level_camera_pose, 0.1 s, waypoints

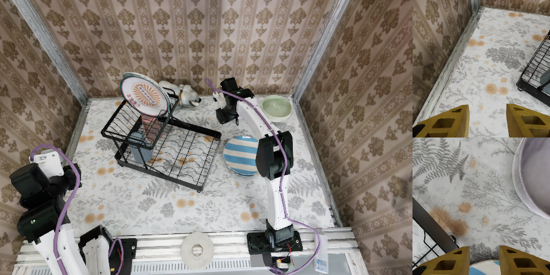R 94 795 644, -14 91 38, 87 -8 49, 22. L -433 654 316, -28 55 79, 94 0 34, 30. Camera 924, 1 83 56, 100 -1 0
R524699411486591538587492549022 L392664329472555579594500534030

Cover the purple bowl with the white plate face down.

R509679405475578557584488553022 L392664329473555579594500533030
